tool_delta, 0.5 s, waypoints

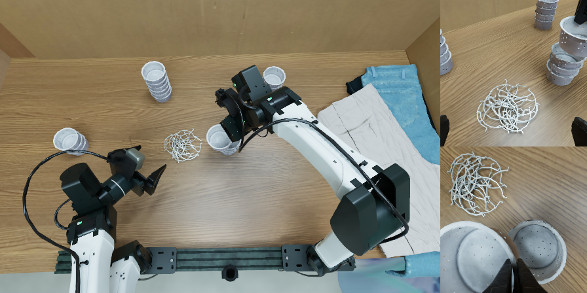R 31 642 283, -41 90 16, 73 22 65, 5. L -185 634 189, 54 38 75, 81 0 -59, 90. Camera 801, 1 94 33, 100 -1 0

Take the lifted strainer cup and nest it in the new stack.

R499542512507505486495 L466406454560499474501
